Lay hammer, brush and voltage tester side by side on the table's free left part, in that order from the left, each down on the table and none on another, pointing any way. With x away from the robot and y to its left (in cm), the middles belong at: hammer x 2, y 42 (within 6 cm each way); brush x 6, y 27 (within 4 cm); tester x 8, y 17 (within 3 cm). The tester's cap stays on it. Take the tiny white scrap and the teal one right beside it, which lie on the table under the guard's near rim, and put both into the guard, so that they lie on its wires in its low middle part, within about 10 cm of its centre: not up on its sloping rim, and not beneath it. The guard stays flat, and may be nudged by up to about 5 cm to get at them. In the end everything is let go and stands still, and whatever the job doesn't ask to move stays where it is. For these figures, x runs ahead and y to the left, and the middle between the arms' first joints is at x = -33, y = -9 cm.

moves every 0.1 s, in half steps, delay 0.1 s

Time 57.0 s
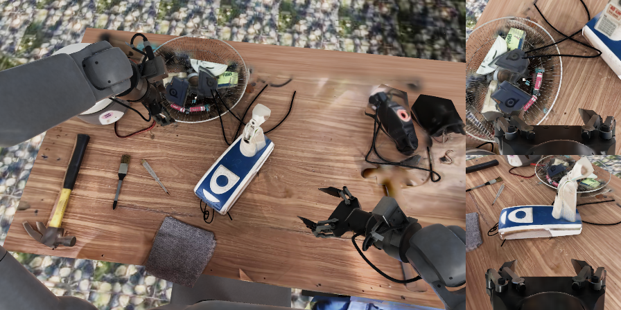C568 R544691300446570546565499576086e627634186 L456696369523593528531520407087e400579280

hold
hold
hold
hold
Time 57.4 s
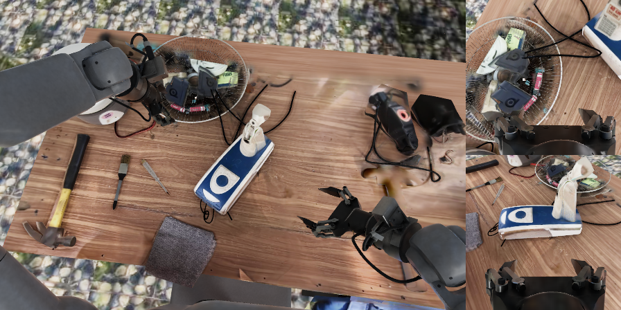C568 R544691300446570546565499576086e627634186 L456696369523593528531520407087e400579280

done
